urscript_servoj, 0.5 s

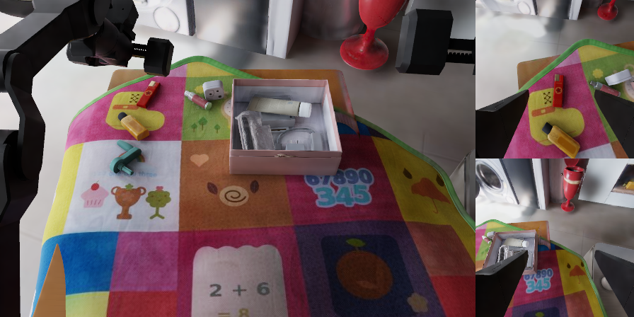R joints -10 70 75 -43 -1 -1, 351 -290 303, 78 -12 -61, -15 -99 0, 86. L joints -5 138 125 -40 6 8, 607 165 110, 59 -15 -79, -25 -97 -1, 86. Camera -18 -5 572, 63 -3 -78, -5 -100 0
servoj([-0.1688, 1.2181, 1.3169, -0.7579, -0.0133, -0.0144]) # right
rq_move(0) # right
servoj([-0.0797, 2.4032, 2.1758, -0.6997, 0.0969, 0.1474]) # left
rq_move(0) # left

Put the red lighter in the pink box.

rq_move(1) # right
servoj([-0.0840, 2.5523, 2.2835, -0.6805, 0.1135, 0.1645]) # left
